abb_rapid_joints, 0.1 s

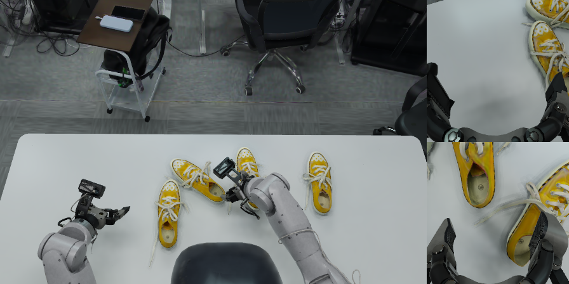R joints -43 -74 53 -79 -54 -14 69, 544 -58 113, 39 40 -83, 72 -69 0, 99. L joints 83 -85 -116 -117 62 -35 -69, 457 334 198, 78 -23 -58, -29 -96 -1, 121. Camera 61 14 1313, 48 0 -88, 2 -100 1
T_ROB_R: MoveAbsJ [-43.3,-73.6,53.1,-78.8,-54.2,-13.9,69.2], vmax, fine, tool0;
T_ROB_R: g_MoveTo 99.1;
T_ROB_L: MoveAbsJ [83.2,-85.3,-115.7,-117.2,62.1,-35.0,-69.3], vmax, fine, tool0;
T_ROB_L: g_MoveTo 120.6;

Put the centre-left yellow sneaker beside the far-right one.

T_ROB_R: MoveAbsJ [-41.7,-75.8,51.8,-76.2,-54.0,-16.0,68.5], vmax, fine, tool0;
T_ROB_R: g_MoveTo 100.2;
